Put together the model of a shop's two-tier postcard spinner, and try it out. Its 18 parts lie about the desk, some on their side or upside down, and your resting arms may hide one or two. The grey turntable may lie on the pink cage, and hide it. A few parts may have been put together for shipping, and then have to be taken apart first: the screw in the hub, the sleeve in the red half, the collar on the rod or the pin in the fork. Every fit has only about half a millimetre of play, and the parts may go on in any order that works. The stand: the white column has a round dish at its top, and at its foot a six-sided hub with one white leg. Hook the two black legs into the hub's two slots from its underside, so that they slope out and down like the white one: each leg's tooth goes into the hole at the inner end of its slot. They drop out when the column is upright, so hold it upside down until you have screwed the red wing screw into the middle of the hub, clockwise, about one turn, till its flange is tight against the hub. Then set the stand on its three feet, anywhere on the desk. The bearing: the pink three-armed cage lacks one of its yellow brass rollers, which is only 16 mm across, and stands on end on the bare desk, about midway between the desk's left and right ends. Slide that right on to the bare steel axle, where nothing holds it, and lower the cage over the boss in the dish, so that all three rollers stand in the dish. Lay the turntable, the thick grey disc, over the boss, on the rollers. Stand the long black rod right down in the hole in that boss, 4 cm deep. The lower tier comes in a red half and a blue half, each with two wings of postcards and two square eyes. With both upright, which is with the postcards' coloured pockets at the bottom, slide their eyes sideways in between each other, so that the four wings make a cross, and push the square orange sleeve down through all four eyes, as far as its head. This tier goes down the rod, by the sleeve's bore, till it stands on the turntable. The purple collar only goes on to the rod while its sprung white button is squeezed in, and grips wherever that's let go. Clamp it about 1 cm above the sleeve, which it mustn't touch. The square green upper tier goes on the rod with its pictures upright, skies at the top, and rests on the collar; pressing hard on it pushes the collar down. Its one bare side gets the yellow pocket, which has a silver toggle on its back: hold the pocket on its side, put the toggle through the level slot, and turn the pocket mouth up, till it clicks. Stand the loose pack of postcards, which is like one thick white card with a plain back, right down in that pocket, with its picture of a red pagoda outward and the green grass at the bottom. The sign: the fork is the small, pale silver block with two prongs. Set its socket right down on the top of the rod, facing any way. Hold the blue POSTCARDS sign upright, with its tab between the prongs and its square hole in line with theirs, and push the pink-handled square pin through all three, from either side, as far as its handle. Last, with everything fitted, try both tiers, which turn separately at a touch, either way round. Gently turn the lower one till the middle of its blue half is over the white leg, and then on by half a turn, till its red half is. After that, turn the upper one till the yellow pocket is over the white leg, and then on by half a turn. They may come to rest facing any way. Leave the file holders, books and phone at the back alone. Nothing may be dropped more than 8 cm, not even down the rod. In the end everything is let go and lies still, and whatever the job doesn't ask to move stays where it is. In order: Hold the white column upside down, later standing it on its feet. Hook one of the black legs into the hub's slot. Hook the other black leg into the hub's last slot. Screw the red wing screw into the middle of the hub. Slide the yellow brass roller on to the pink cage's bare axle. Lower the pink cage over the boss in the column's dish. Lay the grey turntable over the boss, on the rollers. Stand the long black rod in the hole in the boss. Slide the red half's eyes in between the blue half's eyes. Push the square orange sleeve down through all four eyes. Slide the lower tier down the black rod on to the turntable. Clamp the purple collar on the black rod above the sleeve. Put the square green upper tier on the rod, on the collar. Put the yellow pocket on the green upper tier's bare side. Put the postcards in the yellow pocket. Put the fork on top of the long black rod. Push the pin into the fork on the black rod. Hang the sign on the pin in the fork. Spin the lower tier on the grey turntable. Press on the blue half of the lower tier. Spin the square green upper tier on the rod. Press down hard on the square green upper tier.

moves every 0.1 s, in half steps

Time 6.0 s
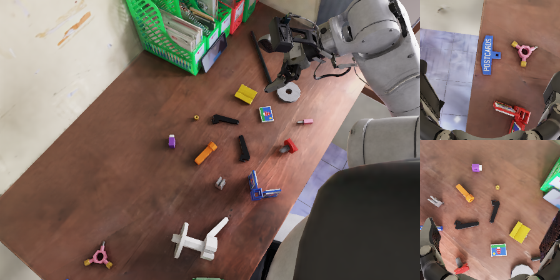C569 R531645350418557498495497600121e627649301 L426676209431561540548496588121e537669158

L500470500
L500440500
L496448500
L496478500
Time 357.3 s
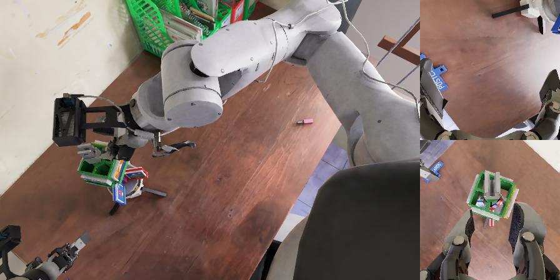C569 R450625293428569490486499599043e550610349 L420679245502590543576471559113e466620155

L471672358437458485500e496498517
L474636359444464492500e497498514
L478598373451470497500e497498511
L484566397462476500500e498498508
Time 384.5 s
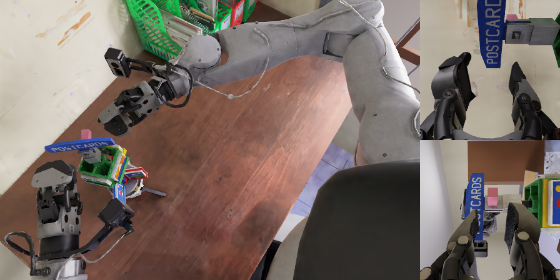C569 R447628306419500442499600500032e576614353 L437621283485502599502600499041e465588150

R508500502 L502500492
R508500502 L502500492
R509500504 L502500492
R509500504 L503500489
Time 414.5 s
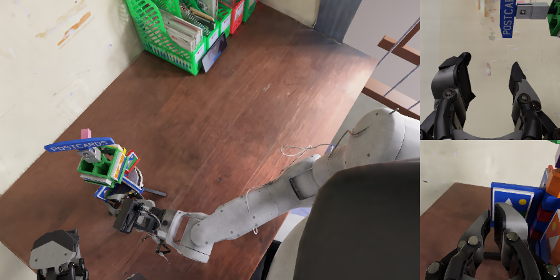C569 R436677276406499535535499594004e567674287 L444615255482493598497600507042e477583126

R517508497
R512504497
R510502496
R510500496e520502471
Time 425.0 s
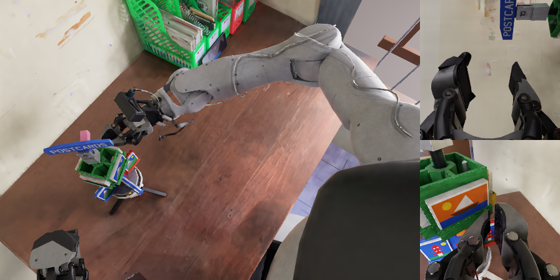C569 R437655305420500440440500580004e562629347 L444615255482493598497600507042e477583126

R478500495500486500500
R479500492500488500500
R480502486500484500500
R478502488500486500500
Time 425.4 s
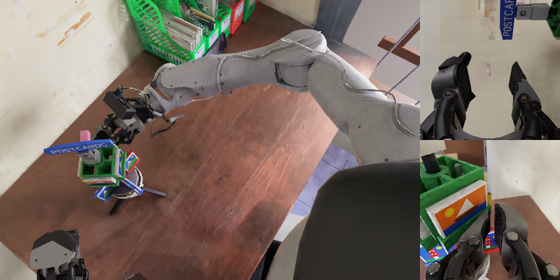C569 R433655303427499431431500573004e554630345 L444615255482493598497600507042e477583126

R492502498500494500500
R505502509
R513502513
R513504513
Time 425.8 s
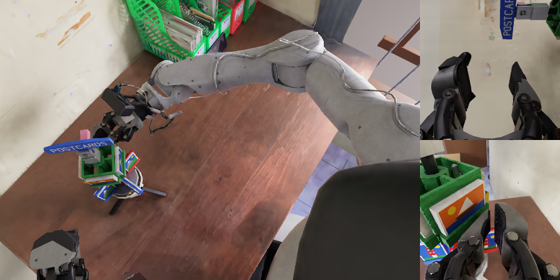C569 R433654305428499430430499572004e553630345 L444615255482493598497600507042e477583126

R512504512
R511506510
R511506510e504488507
R510506508e501486506
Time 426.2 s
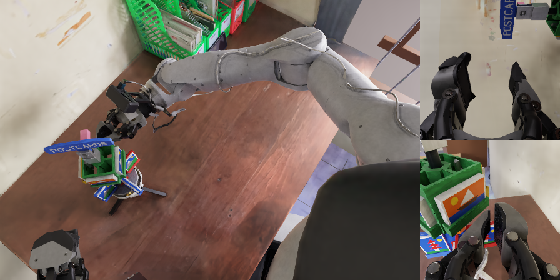C569 R435655307428499430430500572004e554629346 L444615255482493598497600507042e477583126

R507504507
R506500506
R506502506
R507502507
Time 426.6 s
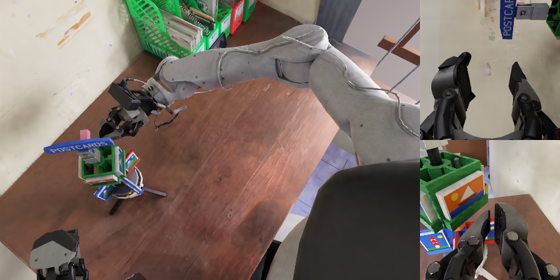C569 R436655308428499430430500572004e555627346 L444615255482493598497600507042e477583126

R509502506
R507504507
R508504505
R508504505
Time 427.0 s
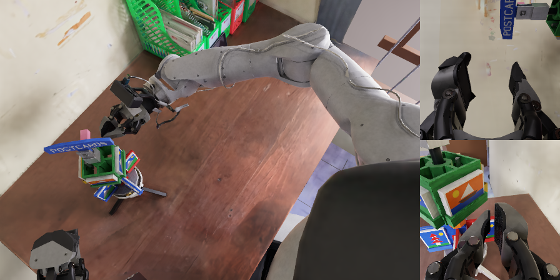C569 R437654309428499430430499572004e556627347 L444615255482493598497600507042e477583126

R509504506
R509504506e500488504
R508506505e499486506
R502504503
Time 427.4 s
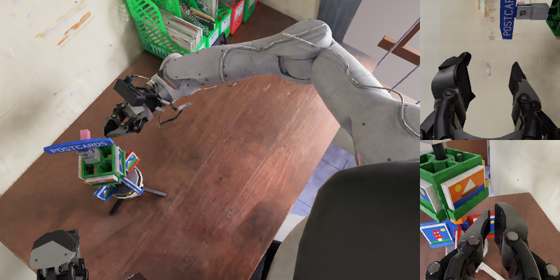C569 R438655310429499430430500571004e556625347 L444615255482493598497600507042e477583126

hold
hold
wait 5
R523482503496498500500e518486510
R571448513478496499500e558460525
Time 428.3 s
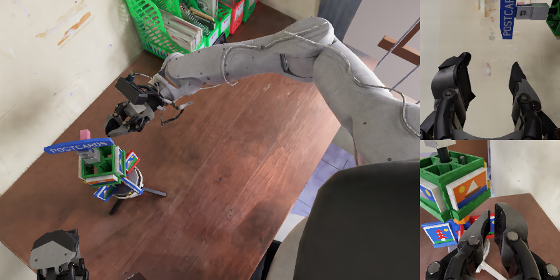C569 R442652311429496430430503571004e559623349 L444615255482493598497600507042e477583126

R611422524466498498500e595440533
R598438526470502497500e587450524
R551472514487502498500e546476509
R514494501
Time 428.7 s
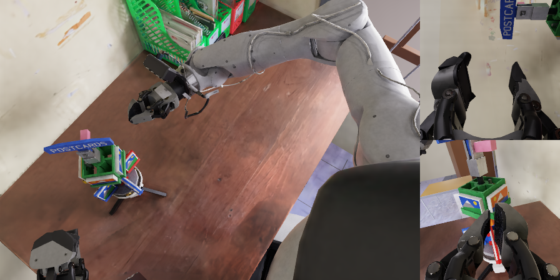C569 R456642314428486432430515570004e571616352 L444615255482493598497600507042e477583126

hold
hold
hold
R507520489506498499500e500498500
R521556466523496500500e503496501
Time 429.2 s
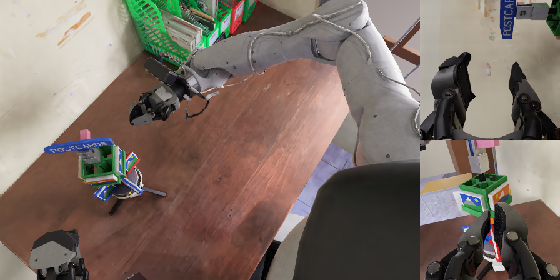C569 R457645313429489431430511570004e571615353 L444615255482493598497600507042e477583126

R535582450536492501500e506494501
R535564457527490502500e504494502
R518526480510494501500e503498501
R504504495
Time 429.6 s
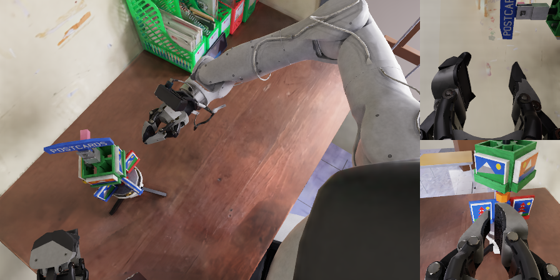C569 R462655306432499427427500568004e572615353 L444615255482493598497600507042e477583126

hold
hold
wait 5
R492500491
R484500482
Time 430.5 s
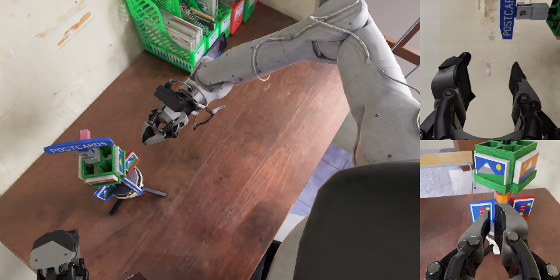C569 R461656305432500427427500568004e571615353 L444615255482493598497600507042e477583126

R480500475
R480500475
R480500475
R480500475
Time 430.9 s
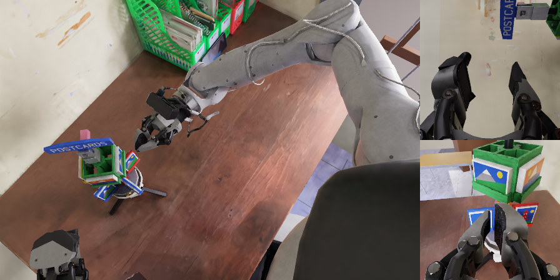C569 R457656301432499426426500568004e568616352 L444615255482493598497600507042e477583126

R478500476
R485500483
R485500491
R480502498
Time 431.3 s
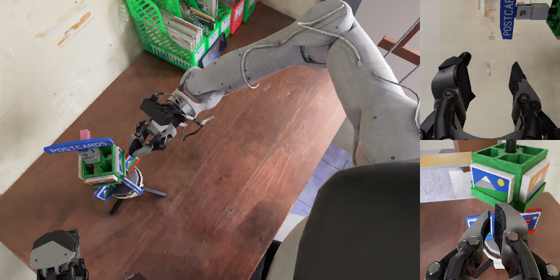C569 R454656298432499426426500568004e565617352 L444615255482493598497600507042e477583126

R477500509
R478500518
R484498517
R482496516
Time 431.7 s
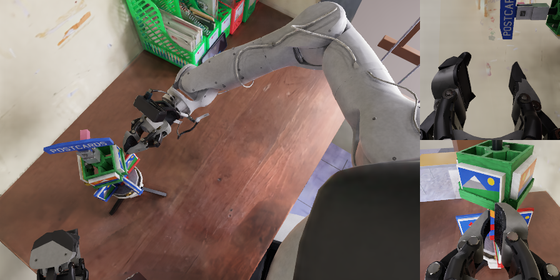C569 R451657300433500426426501567004e562617351 L444615255482493598497600507042e477583126

R477496516
R479494515
R477494512
R472494512
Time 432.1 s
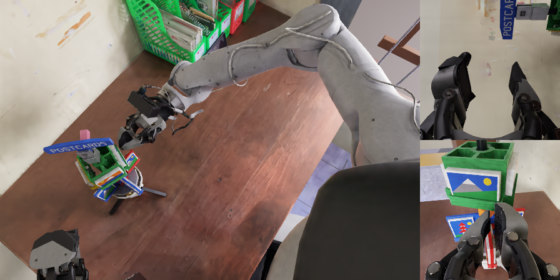C569 R447657303432500426426501568004e558618350 L444615255482493598497600507042e477583126

R476494510
R475494506
R472494503
R475494501
